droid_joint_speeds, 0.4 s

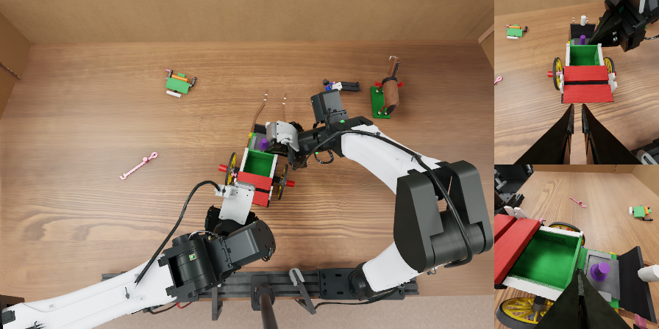R joints 15 104 60 -25 -52 -64, 324 -32 111, 2 82 -58, 100 -3 -1, 0. L joints -70 63 40 -36 -34 -45, 178 43 158, 67 -20 -71, -26 -96 2, 13. Camera 59 26 791, 32 0 -95, -2 -100 0

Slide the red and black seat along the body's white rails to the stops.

[0.00, 0.00, 0.00, 0.00, 0.00, 0.00, 1.00, -0.12, 0.12, -0.03, 0.06, -0.07, -0.12, 0.87]
